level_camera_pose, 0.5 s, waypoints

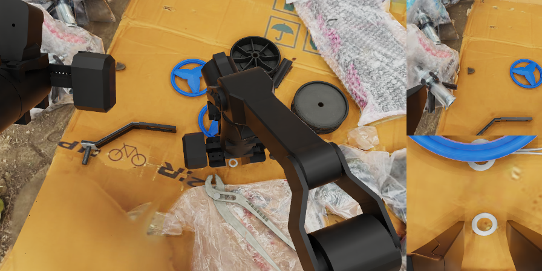R 62 687 266, 2 100 -3, 99 -2 12, 29. L -184 399 295, 9 61 78, 99 1 -12, 86. Camera 700, 0 91 42, 100 0 0
R516672316502600497599498512029 L454600324509561578599501488086

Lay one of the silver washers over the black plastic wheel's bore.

R515672316502600497599499512012
